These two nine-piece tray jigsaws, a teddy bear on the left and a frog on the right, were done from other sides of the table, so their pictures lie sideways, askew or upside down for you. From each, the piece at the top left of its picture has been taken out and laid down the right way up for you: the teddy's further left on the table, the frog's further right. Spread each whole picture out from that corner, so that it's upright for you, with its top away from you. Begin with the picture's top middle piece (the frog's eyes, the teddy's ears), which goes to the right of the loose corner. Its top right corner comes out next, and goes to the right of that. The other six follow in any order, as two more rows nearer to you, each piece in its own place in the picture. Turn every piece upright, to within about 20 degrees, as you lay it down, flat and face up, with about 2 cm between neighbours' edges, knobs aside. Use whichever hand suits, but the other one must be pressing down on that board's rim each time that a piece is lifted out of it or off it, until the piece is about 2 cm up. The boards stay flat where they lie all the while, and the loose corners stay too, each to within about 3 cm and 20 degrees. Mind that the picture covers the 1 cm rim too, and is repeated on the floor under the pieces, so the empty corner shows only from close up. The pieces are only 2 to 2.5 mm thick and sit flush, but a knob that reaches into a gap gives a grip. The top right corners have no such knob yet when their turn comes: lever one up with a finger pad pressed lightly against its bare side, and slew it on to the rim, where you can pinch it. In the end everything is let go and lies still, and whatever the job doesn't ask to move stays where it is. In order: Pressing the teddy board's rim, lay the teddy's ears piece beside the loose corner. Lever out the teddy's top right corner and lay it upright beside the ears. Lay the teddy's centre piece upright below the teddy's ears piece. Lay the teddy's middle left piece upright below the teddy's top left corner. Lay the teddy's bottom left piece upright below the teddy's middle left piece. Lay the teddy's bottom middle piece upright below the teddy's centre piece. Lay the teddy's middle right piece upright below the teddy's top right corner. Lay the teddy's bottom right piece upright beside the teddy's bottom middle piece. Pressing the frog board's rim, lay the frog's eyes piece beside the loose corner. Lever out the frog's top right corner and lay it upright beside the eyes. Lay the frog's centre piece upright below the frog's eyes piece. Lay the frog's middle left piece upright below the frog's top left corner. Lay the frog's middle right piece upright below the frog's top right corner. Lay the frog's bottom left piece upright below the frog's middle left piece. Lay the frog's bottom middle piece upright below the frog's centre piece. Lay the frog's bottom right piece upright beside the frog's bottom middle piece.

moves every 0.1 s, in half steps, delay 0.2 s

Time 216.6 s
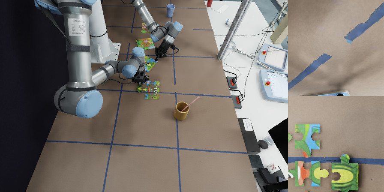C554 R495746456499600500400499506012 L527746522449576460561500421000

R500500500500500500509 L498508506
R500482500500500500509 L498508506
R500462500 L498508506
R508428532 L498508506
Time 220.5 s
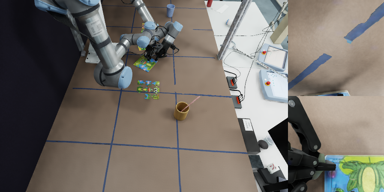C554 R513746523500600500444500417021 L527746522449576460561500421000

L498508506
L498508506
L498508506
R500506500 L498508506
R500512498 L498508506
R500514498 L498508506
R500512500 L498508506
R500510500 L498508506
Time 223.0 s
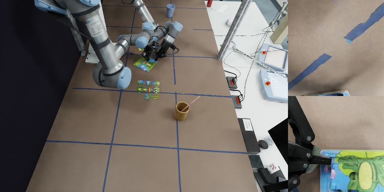C554 R510746523499600500444500417012 L527746522449576460561500421000

R490412471 L498508506
R492394444 L498508506
R496414446500538500490 L498508506
R499438456500578500490 L498508506
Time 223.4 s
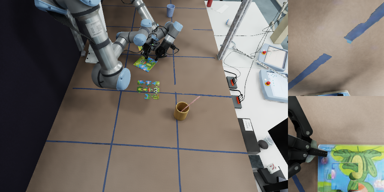C554 R507739522499600500444500417012 L527746522449576460561500421000

R500464472500614500490 L498508506
R501482486500638500490 L498508506
R501490492500650500490 L498508506
R502494496500656500490 L498508506
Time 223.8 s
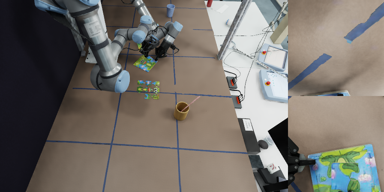C554 R507731517499600500425500434012 L527746522449576460561500421000

R504496496500658500490 L498508506
R504498498500658500490 L498508506
R504498500500658500490 L498508506
R504498500500660500490 L498508506
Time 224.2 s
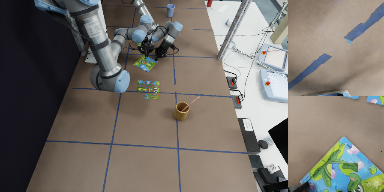C554 R507730516499600500400499492012 L527746522449576460561500421000

R504498500498622500490 L498508506
R504498500498584500490 L498508506
R502498500498548500490 L498508506
R502500500500524500490 L498508506
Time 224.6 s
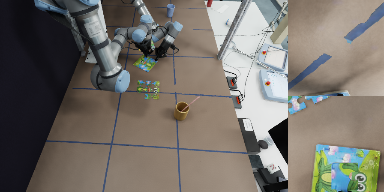C554 R507730516500600500415500552012 L527746522449576460561500421000

R502500500500510500490 L498508506
L498508506
L498508506
L498508506
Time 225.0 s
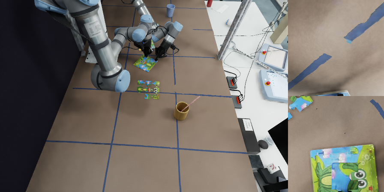C554 R507730516500600500424500565012 L527746522449576460561500421000

L498508506
L498508506
R503506488500502500490 L498508506
R507520451500514500490 L498508506
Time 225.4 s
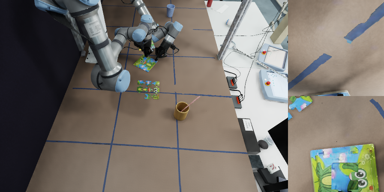C554 R507730516500600500424500565012 L527746522449576460561500421000

R511542399500532500490 L498508506
R515564335500554500490 L498508506
R513576275500574500490 L498508506
R507560307500562500490 L498508506
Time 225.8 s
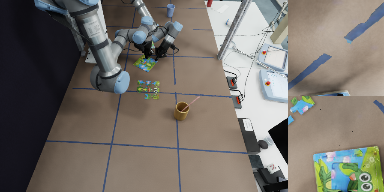C554 R508732511500600500427500569012 L527746522449576460561500421000

R501560271500572500490 L498508506
R489554244500580500490 L498508506
R488540292500566500490 L498508506
R477534269500574500490 L498508506
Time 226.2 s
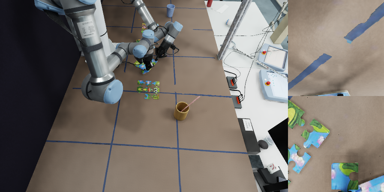C554 R510741486500600500449500586012 L527746522449576460561500421000

R464522262500576500490 L498508506
R454514257500580500490 L498508506
R451506273500574500490 L498508506
R456500322500560500490 L498508506
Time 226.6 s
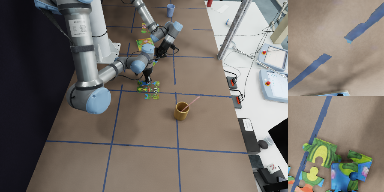C554 R507745458500600500477500597012 L527746522449576460561500421000

R468498382500540500490 L498508506
R479496431500524500490 L498508506
R488498465500512500490 L498508506
R493498482500506500490 L498508506
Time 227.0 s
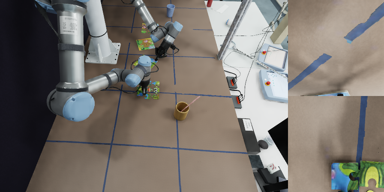C554 R503746435500600500502500600012 L527746522449576460561500421000

R495498492 L498508506
R498498496 L498508506
L498508506
L498508506
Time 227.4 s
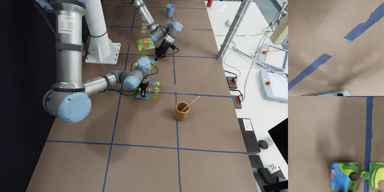C554 R502746432500600500505500600012 L527746522449576460561500421000

L498508506
L498508506
R500504500 L498502506
R500506500 L498496506
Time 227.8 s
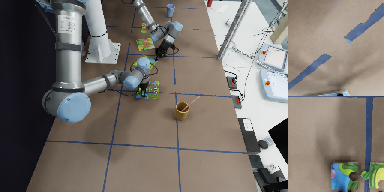C554 R501746431500600500506500600012 L527746522449576460561500421000

R500508500 L498490506
R500510500 L500486504
R500510500500500500514 L500484502
R500508502500500500509 L502484502
R500504502500500500509 L502484504
